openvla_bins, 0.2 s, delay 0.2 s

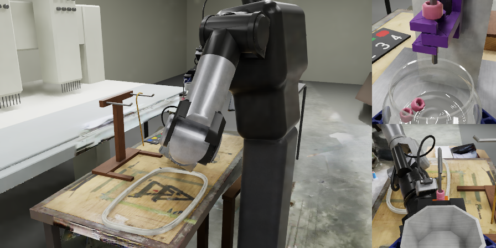R 27 -155 1329, -33 47 -82, -94 -10 32, 58. L -14 77 1286, 3 -9 100, 100 1 -3, 72. Camera 497, 0 -95 -30

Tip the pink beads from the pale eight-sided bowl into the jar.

127 128 126 128 128 128 126 128 128 128 128 128 128 78
